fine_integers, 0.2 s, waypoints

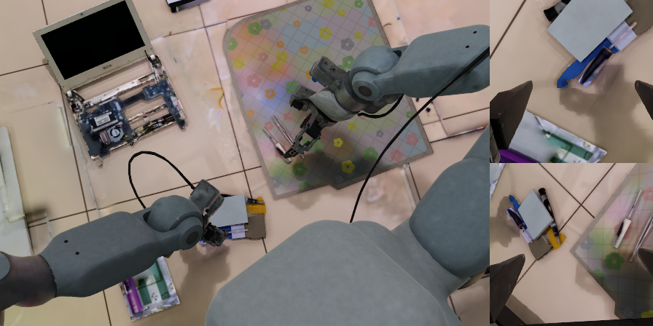R 296 -243 187, 7 50 -86, 40 -80 -44, 99. L 271 22 129, 3 -14 -99, -96 -29 1, 88. Camera 102 27 1467, 17 -12 -98, -58 -81 0
29600,-24316,18658,-25781,-5172,-2388,9925,27091,2204,12927,24449,-18063,1632,8803

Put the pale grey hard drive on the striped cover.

28846,-23396,20309,-25216,-5523,-2398,10117,27454,-236,11023,21541,-21553,1344,8554
